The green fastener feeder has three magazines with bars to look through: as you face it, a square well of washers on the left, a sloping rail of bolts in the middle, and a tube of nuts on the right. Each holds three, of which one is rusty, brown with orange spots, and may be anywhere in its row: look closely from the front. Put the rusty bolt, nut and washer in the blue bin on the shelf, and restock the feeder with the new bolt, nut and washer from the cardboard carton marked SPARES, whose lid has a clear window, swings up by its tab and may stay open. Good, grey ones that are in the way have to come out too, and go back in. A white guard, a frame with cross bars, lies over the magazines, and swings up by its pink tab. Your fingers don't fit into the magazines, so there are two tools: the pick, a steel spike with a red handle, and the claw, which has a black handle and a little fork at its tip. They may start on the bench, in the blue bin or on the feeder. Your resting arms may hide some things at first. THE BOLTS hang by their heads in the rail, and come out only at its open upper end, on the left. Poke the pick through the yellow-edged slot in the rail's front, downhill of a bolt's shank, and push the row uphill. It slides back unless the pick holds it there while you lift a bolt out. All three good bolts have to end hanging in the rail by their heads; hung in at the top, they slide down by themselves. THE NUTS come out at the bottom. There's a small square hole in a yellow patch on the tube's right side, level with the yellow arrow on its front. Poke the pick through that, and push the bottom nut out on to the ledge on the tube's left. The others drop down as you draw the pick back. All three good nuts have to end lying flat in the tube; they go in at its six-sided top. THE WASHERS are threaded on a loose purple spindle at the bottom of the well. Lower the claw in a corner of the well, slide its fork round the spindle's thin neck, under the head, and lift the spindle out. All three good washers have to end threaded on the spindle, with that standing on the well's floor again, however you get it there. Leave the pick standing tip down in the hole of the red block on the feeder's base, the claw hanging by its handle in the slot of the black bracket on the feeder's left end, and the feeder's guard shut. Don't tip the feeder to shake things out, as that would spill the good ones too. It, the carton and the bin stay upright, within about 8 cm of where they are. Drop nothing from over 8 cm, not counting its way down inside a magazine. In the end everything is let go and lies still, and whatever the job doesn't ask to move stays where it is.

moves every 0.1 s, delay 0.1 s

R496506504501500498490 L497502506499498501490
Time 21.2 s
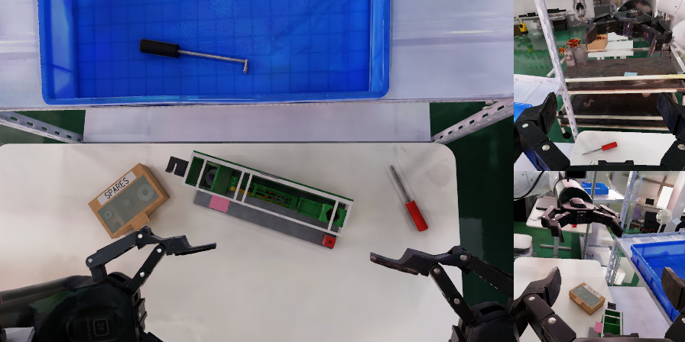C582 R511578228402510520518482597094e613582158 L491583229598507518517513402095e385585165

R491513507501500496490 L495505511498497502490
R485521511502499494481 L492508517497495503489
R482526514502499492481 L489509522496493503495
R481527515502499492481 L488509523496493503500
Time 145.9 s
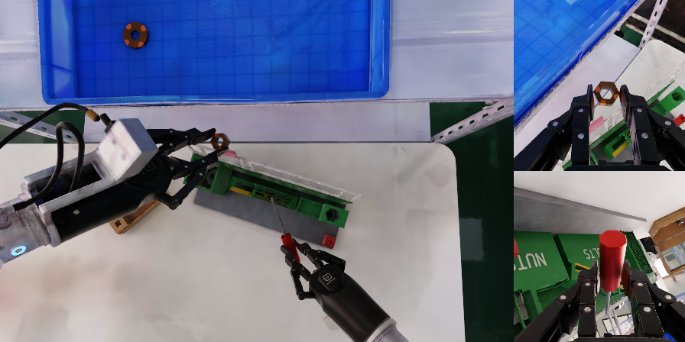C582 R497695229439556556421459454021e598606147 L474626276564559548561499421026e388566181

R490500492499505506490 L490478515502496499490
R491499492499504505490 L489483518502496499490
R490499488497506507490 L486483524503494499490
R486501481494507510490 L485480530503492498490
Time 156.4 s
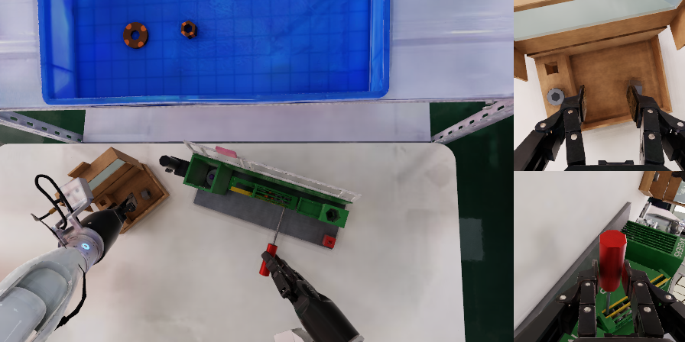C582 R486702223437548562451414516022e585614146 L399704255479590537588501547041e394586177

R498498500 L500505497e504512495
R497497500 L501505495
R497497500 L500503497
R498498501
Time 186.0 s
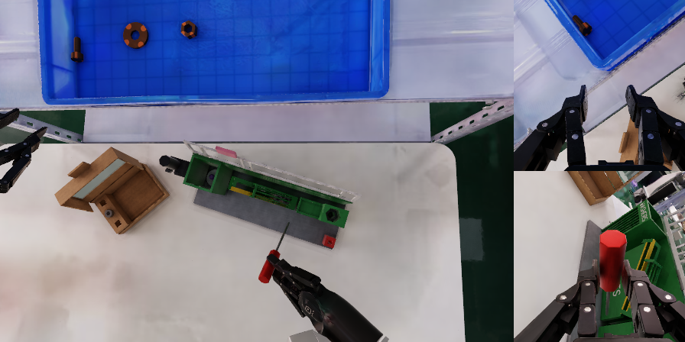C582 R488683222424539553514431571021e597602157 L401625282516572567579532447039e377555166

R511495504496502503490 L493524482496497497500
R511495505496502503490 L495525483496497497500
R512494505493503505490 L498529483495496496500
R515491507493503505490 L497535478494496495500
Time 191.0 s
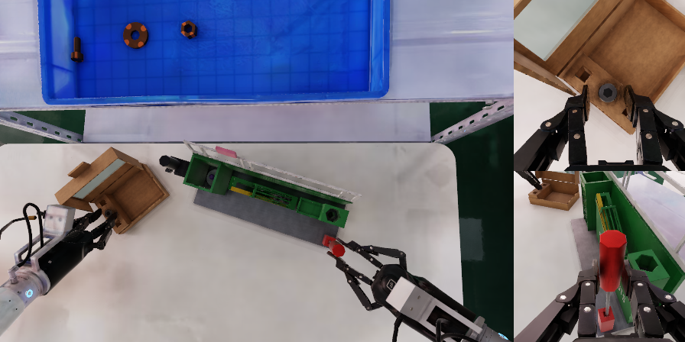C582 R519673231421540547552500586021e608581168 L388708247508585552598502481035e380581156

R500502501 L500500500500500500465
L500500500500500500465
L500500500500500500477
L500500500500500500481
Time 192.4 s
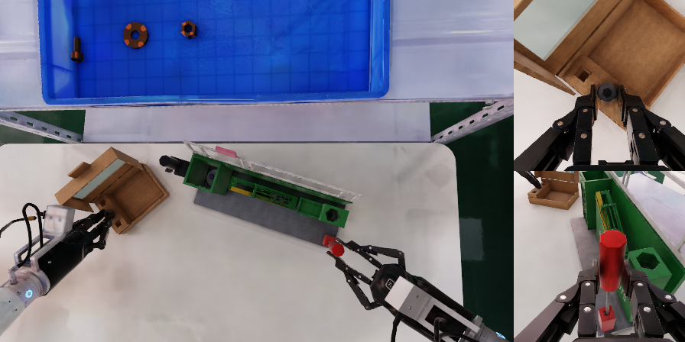C582 R519673232422540548552500585021e607582168 L388706246508585552598501482019e379580156

L501470502
L502467503
L513470506500505500490
L523473509500508499490
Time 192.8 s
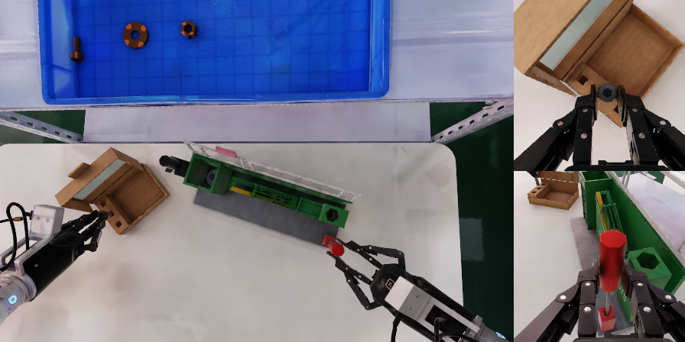C582 R519673232422540548552500585022e607582168 L391695247509586551598501480019e376572155

L522481509501506498490
L525486509500506498490
L530491505499508498490
L539491508499511497490
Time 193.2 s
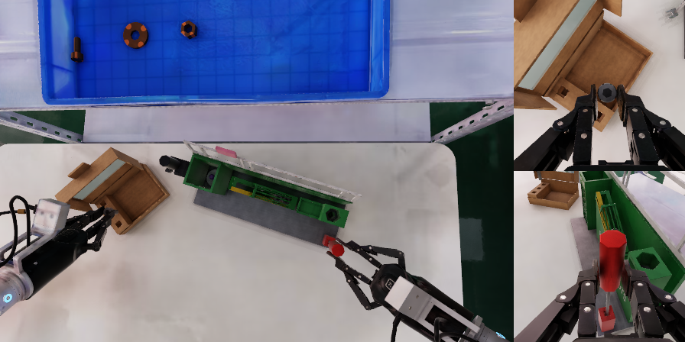C582 R519673232422540548552500585022e607582168 L399690248515586549596499471019e376570156

L528493507500507498490
L526493506500506498490
L532492504499509499490
L540490505498510498490
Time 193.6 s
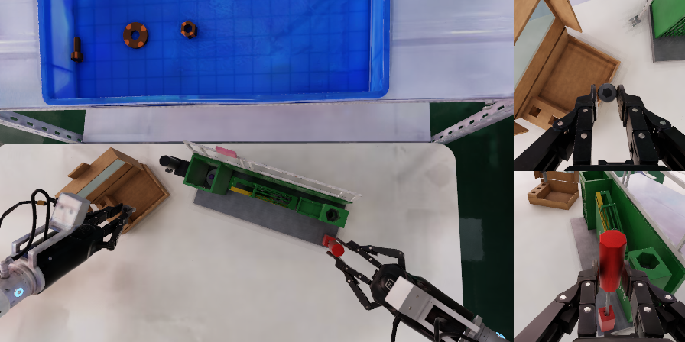C582 R519673232422540548552500585022e607582168 L411688249523586545592496461019e377571160

L529491506499507498490
L527490505500507498490
L530489503499508499490
L538486505499510498490
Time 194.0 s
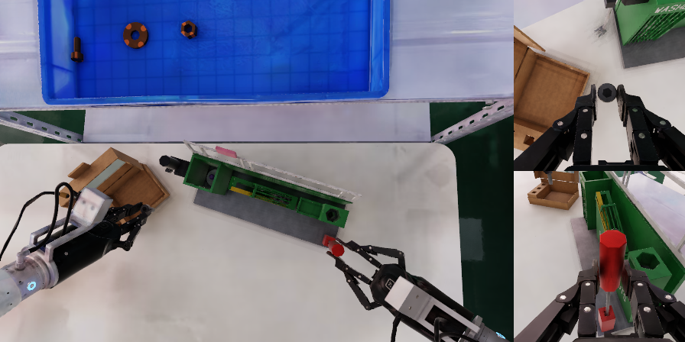C582 R519673232422540548552500585022e607582168 L423685249530587540587493451019e379572164

L529489505500508498490
L527490504500507499490
L529489503500508499490
L538485503500510498490
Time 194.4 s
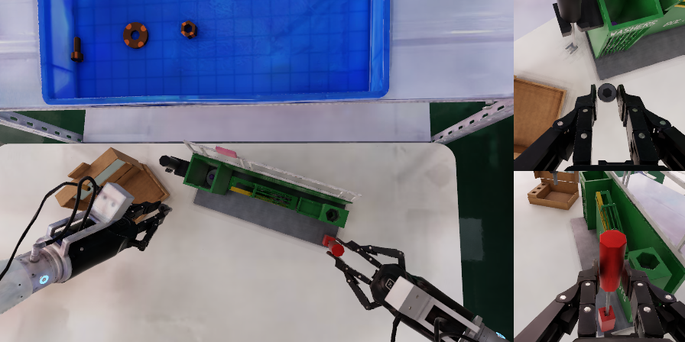C582 R519673232422540548552500585022e607582168 L435681250536586536580491441019e382572170

L528489503500507499490
L527489504500507499490
L531489501500508499490
L537486503501509499490
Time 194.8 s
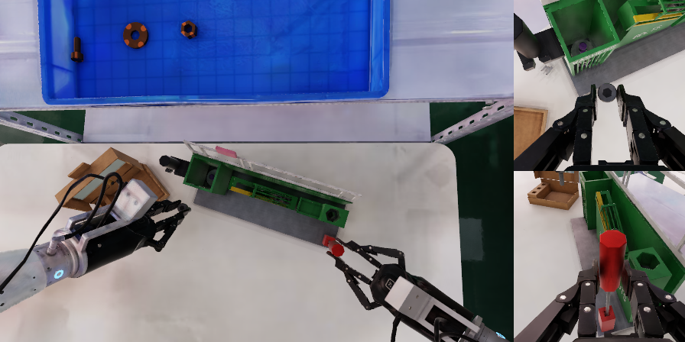C582 R519673232422540548552500585022e607582168 L447677250541586531573489433019e386572175

L527489502501507500490
L527490506502507500490
L530491509502508500490
L536489511503509500490
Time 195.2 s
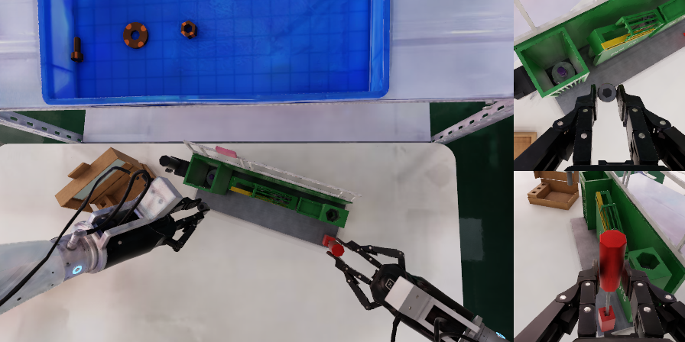C582 R519673232422540548552500585022e607582168 L459673250544585528566490425019e389572181

L524492509502506500490
L518498512503505502490
L514503514504504503490
L516502514504505502490e514507511
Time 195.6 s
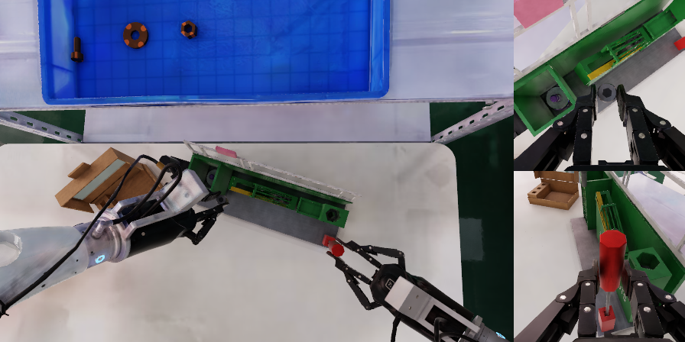C582 R519673232422540548552500585022e607582168 L468671254545585527559494420019e395573187

L512502512503504502490e513507509
L510503509502502501490
L507502505
L504503505501501501490
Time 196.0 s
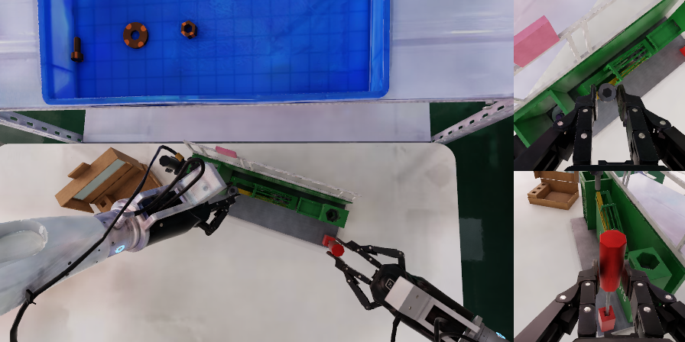C582 R519673232422540548552500585022e607582168 L473672258545585528556498417019e400575190

L502504506502501502490
L503504506
L503504506501502501490
L503505505501502502490
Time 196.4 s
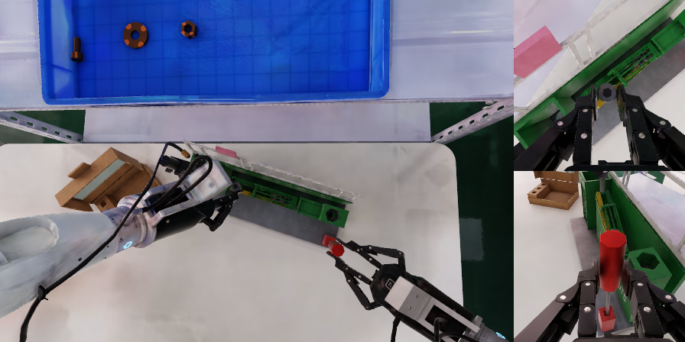C582 R519673232422540548552500585022e607582168 L474674261544585529554501416019e402576191

L502503504
L502501503
L500499502
hold
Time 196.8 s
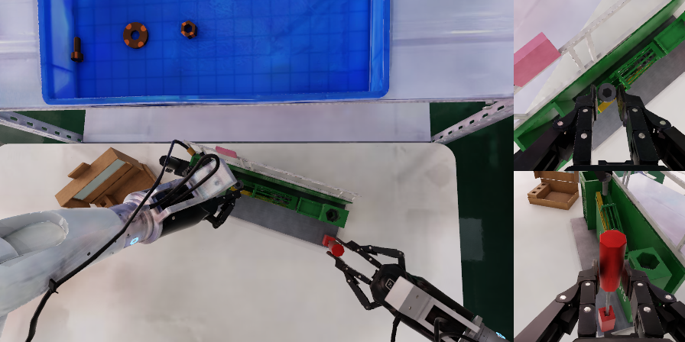C582 R519673232422540548552500585022e607583168 L474675261543585529553502415019e403576192

hold
R500505500 L499501500
R500510500 L499502500
R500517500 L498505499
R500521500 L498507499
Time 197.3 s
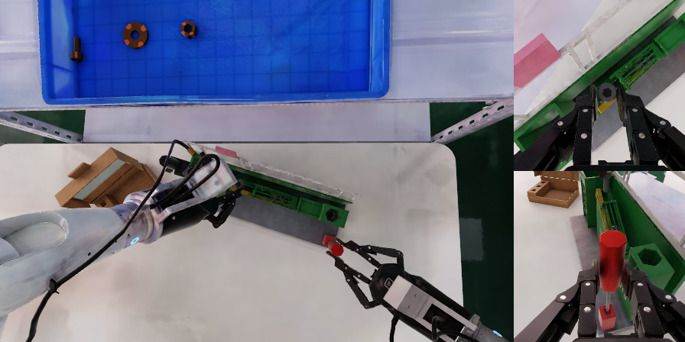C582 R519677232421539548552500585022e605586168 L475675261543585529553502415019e403576192

R500519500 L498508499
R499514500 L498508500
R500507501 L499507500
R500502500 L500505500
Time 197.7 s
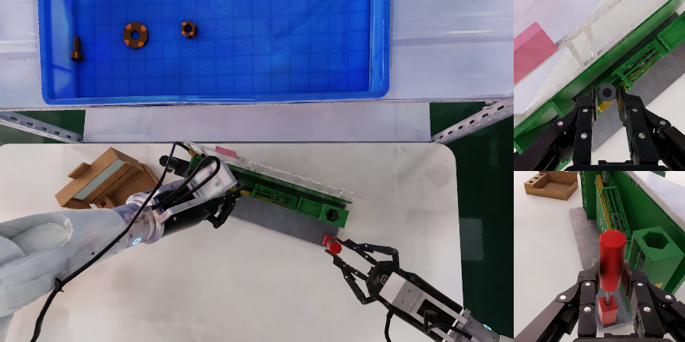C582 R519683231421540548552500585022e601591168 L474678261543585529553502415019e403577192

R500500500500500500521 L500503500
R500500500500500500521 L500501500
R500500500500500500518
R501501500500500500506
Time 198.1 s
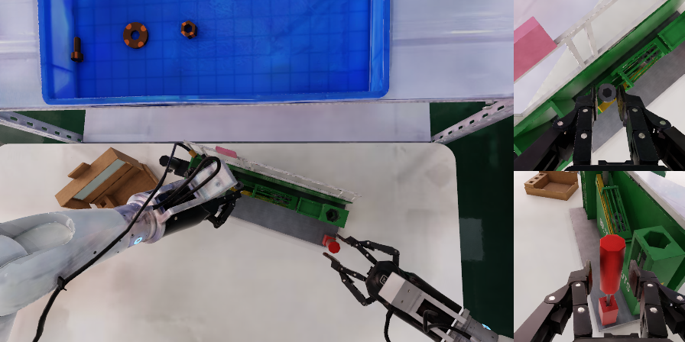C582 R518683231421539548552500586038e601592168 L474679261543585529553502415019e403578192

hold
R501502500
hold
hold
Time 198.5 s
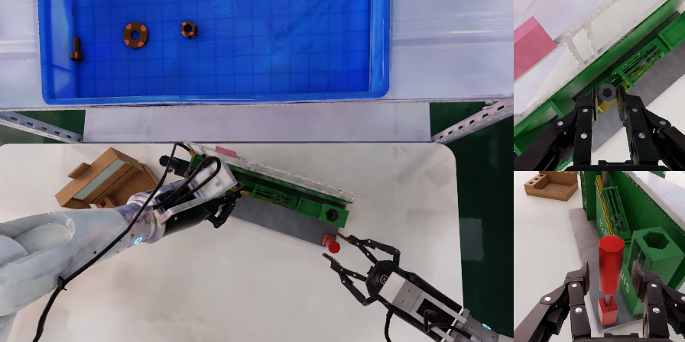C582 R518683232421539548552500586041e601592168 L474679261543585529553502415019e403578192

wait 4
R507496496
R512492493
R514491493
R508494497
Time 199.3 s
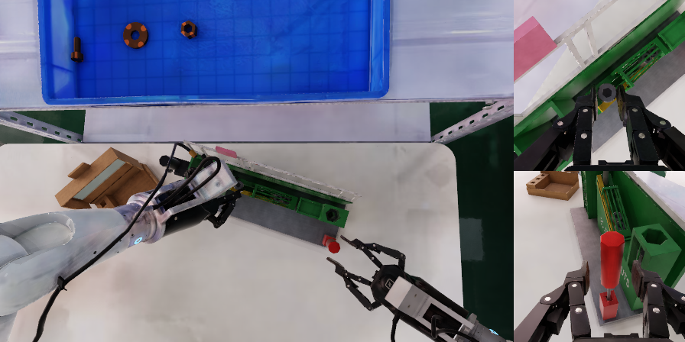C582 R521681230421539548552501585041e603590167 L474679261543585529553502415019e403578192

R506495498
R507494498
R508494497
R507494497
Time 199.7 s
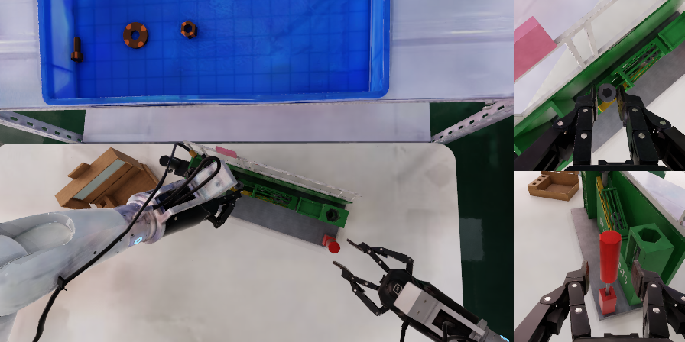C582 R524679228421539548552501585041e605588166 L474679261543585529553502415019e403578192

R506495497
R507495498
R506496498
R504497499
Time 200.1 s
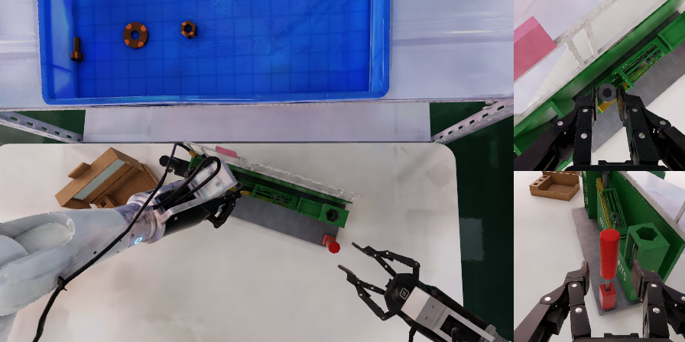C582 R526678227421539548552501585041e607586165 L474679261543585529553502415019e403578192

R501498500
hold
hold
hold
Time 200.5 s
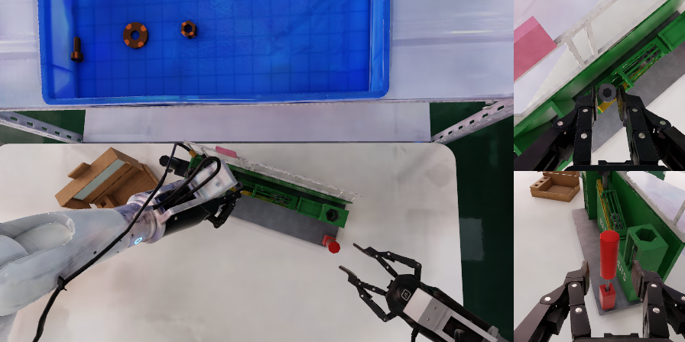C582 R526677227421539548552501585041e607586165 L474679261543585529553502415019e403578192

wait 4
R512500494500500500518 L500504500
R523500489500500500518 L500508500
R530502485500500500513 L500507499
R528501485 L501503499
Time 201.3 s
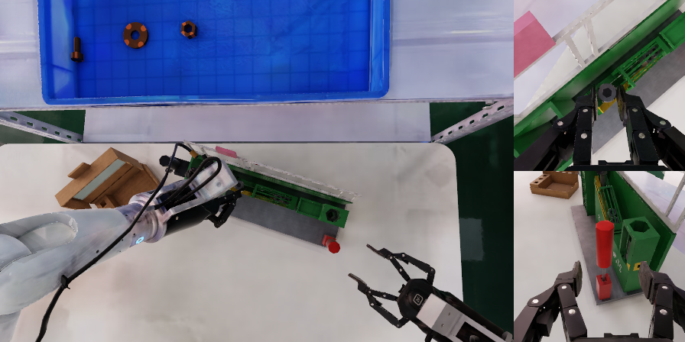C582 R532677224421539548552500585057e608586163 L474680261543585529553502416019e404579191

R516500490 L500500500501500500514
R504500496 L500500500501500499512
R498499499 L499500499500500500510
hold
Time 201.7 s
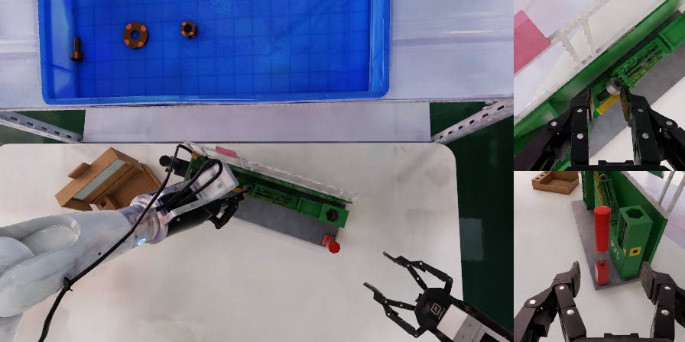C582 R538677221421539548552500586059e609587160 L474681261543585530553503416028e403579191

hold
hold
hold
hold
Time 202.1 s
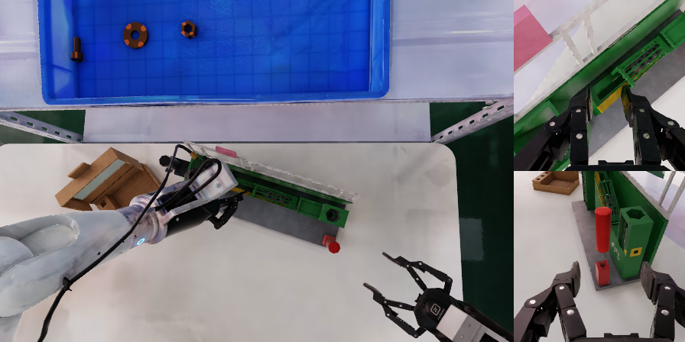C582 R538677221421539548552500586059e609587160 L474681261543585530554503416030e403579191

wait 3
L499495500
L498489499
L491485500503498497500
L485484501505496494500
